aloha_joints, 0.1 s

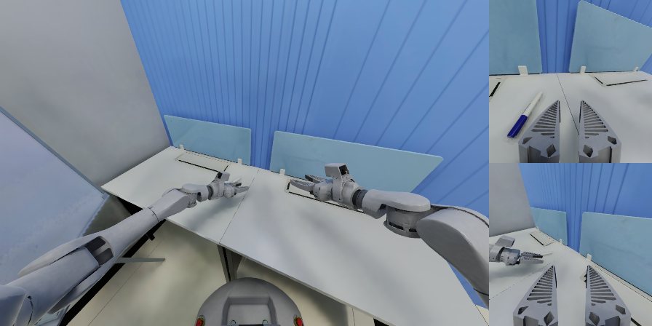R joints -78 -37 25 -145 48 -54 5, 520 -231 230, 82 34 -46, 38 -92 0, 75. L joints 27 41 43 -88 -47 20 -15, 648 28 60, 60 -65 -47, -67 -72 14, 50. Base. Camera 54 23 664, 81 -1 -59, -1 -100 0
[0.474, 0.715, 0.751, -1.535, -0.812, 0.357, -0.264, 0.41, -1.360, -0.649, 0.437, -2.524, 0.830, -0.949, 0.080, 0.62, 0.000, 0.000, 0.000]

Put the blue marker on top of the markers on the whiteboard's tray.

[0.351, 0.766, 0.840, -1.478, -0.839, 0.381, -0.279, 0.42, -1.360, -0.649, 0.437, -2.524, 0.830, -0.949, 0.080, 0.63, 0.000, 0.000, 0.000]
